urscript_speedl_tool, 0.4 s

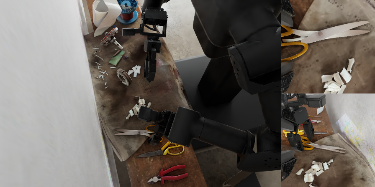R 33 857 464, -10 61 -78, -17 77 62, 37. L 53 1036 286, -31 95 7, 23 0 97, 65. Camera 1043, 0 91 42, 100 0 0

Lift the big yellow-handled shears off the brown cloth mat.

speedl(in_tool([0.000, 0.000, 0.000, 0.00, 0.00, 0.00]), a=5) # right
rq_move(137) # right
speedl(in_tool([-0.001, 0.000, -0.005, 0.01, -0.01, 0.01]), a=5) # left
rq_move(215) # left
